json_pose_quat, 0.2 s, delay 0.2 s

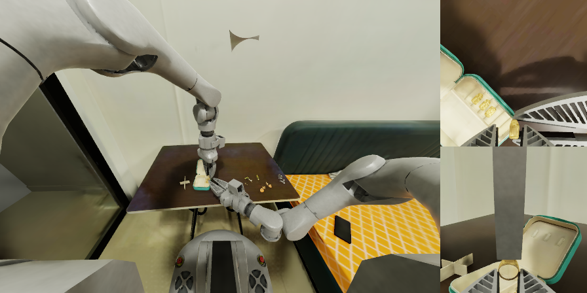R 349 53 72, 74 66 -14, 67 -75 1, 16. L 362 64 109, 1 0 -100, -74 -67 0, 20. Base. Camera -120 22 580, 85 -2 -52, -2 -100 1
{"right": {"position": [0.349, 0.053, 0.072], "rotation": [0.231, -0.706, -0.272, -0.612], "gripper": 0.016}, "left": {"position": [0.362, 0.064, 0.109], "rotation": [0.000, -0.914, 0.407, -0.003], "gripper": 0.020}, "base": [0.000, 0.000, 0.000]}

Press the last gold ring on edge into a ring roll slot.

{"right": {"position": [0.347, 0.053, 0.070], "rotation": [0.231, -0.706, -0.273, -0.611], "gripper": 0.009}, "left": {"position": [0.360, 0.064, 0.109], "rotation": [0.000, -0.913, 0.407, -0.001], "gripper": 0.021}}
